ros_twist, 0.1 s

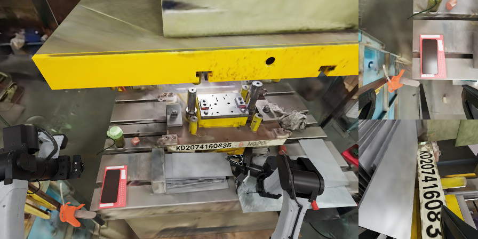R 381 -234 88, 43 90 -1, 9 -3 100, 48. L 274 359 308, 46 1 -89, 2 -100 1, 98. Camera -47 9 870, 67 -4 -74, -7 -100 -1

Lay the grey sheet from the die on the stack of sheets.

right_twist: {linear: {x: 0.008, y: 0.004, z: -0.020}, angular: {x: 0.00, y: 0.00, z: 0.00}}
right_gripper: {position: 0.066}
left_twist: {linear: {x: 0.000, y: 0.000, z: 0.000}, angular: {x: 0.00, y: 0.00, z: 0.00}}
left_gripper: {position: 0.098}
